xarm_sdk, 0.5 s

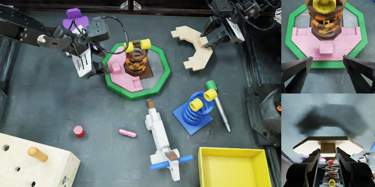R 247 -252 68, -16 61 -77, -96 -27 -1, 30. L 135 70 84, 17 -62 -77, -96 -26 0, 50. Camera -261 -11 699, 44 -4 -90, 1 -100 5
right.set_servo_cartesian([247.1, -251.7, 68.2, -179.0, 39.4, -73.7])
right.set_gripper_position(429)
left.set_servo_cartesian([135.1, 69.9, 84.1, -179.9, -40.0, -74.8])
left.set_gripper_position(714)

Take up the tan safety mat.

right.set_servo_cartesian([246.1, -259.8, 55.8, -180.0, 39.5, -74.5])
right.set_gripper_position(0)
left.set_servo_cartesian([135.3, 68.9, 87.1, -179.8, -40.6, -74.8])
left.set_gripper_position(719)
